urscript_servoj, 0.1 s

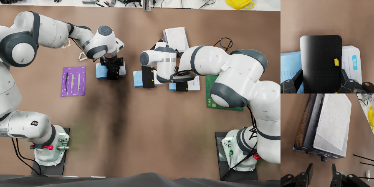R joints 63 41 -16 -102 -44 121 50, 522 -186 63, 46 -59 -66, 28 -61 74, 40. L joints -3 29 -31 -124 28 146 -55, 452 216 32, -2 1 -100, 2 -100 -1, 75. Camera -150 25 1118, 36 1 -93, 3 -100 0
servoj([1.0964, 0.7168, -0.2784, -1.7768, -0.7745, 2.1140, 0.8705]) # right
rq_move(140) # right
servoj([-0.0457, 0.5058, -0.5447, -2.1725, 0.4849, 2.5414, -0.9666]) # left
rq_move(38) # left

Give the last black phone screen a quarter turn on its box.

servoj([1.0965, 0.7067, -0.2769, -1.7863, -0.7709, 2.1108, 0.8679]) # right
rq_move(139) # right
servoj([-0.0508, 0.4947, -0.5355, -2.1965, 0.4952, 2.5641, -0.9782]) # left
rq_move(0) # left
